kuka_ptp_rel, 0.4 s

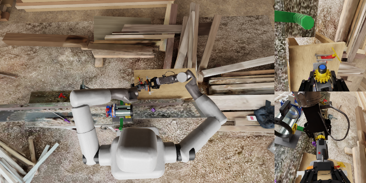R joints 73 55 -81 -82 41 -8 61, 466 -106 285, 3 82 -57, 95 15 27, 26. L joints -117 9 128 -99 82 -50 -12, 460 18 225, 47 -3 -88, 88 15 46, 38. Camera 55 -8 1349, 32 0 -95, -3 -100 -1

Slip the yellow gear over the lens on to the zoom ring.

R: PTP_REL {A1 0.00, A2 0.00, A3 0.00, A4 0.00, A5 0.08, A6 0.00, A7 0.00}
R: GRIP(0.0)
L: PTP_REL {A1 -1.13, A2 0.44, A3 -0.50, A4 -1.15, A5 -1.01, A6 -0.56, A7 -0.31}
L: GRIP(52.0)
